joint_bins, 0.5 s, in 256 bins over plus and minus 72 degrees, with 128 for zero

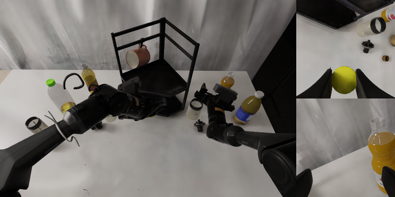R joints 22 106 -46 37 -51 -1, 480 -238 172, 97 -16 -18, -21 -93 -30, 90. L joints -40 90 -77 -7 46 -44, 323 20 231, 39 -41 -82, 5 -88 47, 32. Camera 2 1 717, 62 5 -79, 5 -100 -3

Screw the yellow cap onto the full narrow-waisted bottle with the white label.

123 141 101 173 136 75 232 115 128 129 161 129 127 73
